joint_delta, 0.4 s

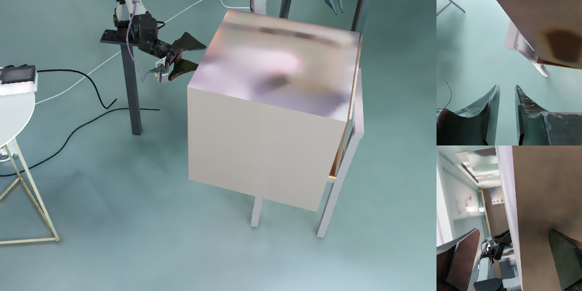R joints 27 129 115 -1 -47 84, 461 118 877, 25 95 -17, -12 -14 -98, 87. L joints 106 82 84 -75 62 100, 49 598 865, 81 37 -45, 17 -89 -42, 19. Camera 1708 303 1802, -68 -6 -73, -12 99 4

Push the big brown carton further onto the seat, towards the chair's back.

R513609634431528492500 L500500500500500500501
